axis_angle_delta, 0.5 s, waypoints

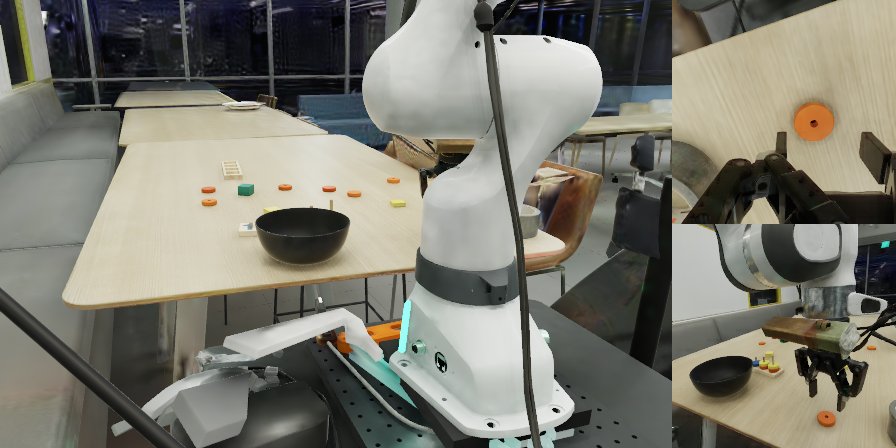R 352 -185 50, 0 0 -100, 33 94 0, 57. Camera -524 331 359, 91 -29 -31, -30 -95 0

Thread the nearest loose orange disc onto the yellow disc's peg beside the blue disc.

position: -0.2 -0.1 -3.9; rotation: 0.31 0.33 0.89 0.7; gripper: 5.7
